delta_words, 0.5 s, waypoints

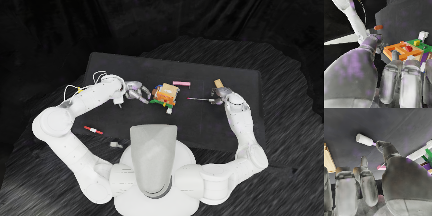R 322 1241 448, -26 97 1, -15 -3 -99, 35, tips -47 -74 199, -44 -117 200, -24 -78 98, -3 -82 92, 18 -87 80. L -87 1020 362, 62 56 -55, 11 64 76, 36, tips -47 70 198, -46 115 198, -25 75 101, -5 78 96, 15 80 86. Camera 1288, -1 96 30, 100 1 0

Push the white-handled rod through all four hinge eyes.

R left 16 up 2 away 3 tipnear 3 ccw 3 tipright 32 open 2t500499500i500500500r500500500 L right 0 open 2t500501500i500499500l500500500
